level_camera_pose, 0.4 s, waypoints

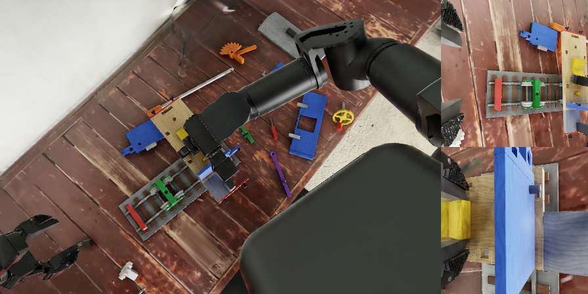R -78 873 252, -15 97 18, -77 0 -63, 52. L -381 745 -15, 34 84 42, 67 9 -73, 69. Camera 953, 0 96 27, 100 0 0
R480718313485597518423500437052 L405686246534584542567509427069

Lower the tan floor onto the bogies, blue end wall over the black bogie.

R478718311481597516436500423011 L405686246534584542567509427070
